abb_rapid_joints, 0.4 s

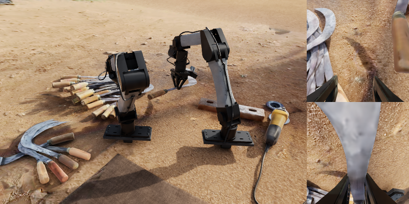R joints 30 121 101 -78 -9 92, 309 -6 134, -19 7 -98, -87 -47 14, 24. L joints 25 54 30 -44 36 56, 217 212 147, 53 -40 -75, -61 -79 -2, 51. Camera -742 54 701, 84 6 -54, 7 -100 0
T_ROB_R: MoveAbsJ [30.3,121.0,101.3,-77.9,-9.4,92.1], vmax, fine, tool0;
T_ROB_R: g_MoveTo 23.9;
T_ROB_L: MoveAbsJ [24.8,53.5,30.1,-43.8,35.6,55.7], vmax, fine, tool0;
T_ROB_L: g_MoveTo 51.4;

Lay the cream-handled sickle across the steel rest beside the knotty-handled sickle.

T_ROB_R: MoveAbsJ [23.2,110.7,85.4,-73.3,-4.9,82.0], vmax, fine, tool0;
T_ROB_R: g_MoveTo 0.0;
T_ROB_L: MoveAbsJ [36.2,65.8,37.5,-51.6,26.4,69.0], vmax, fine, tool0;
T_ROB_L: g_MoveTo 52.4;
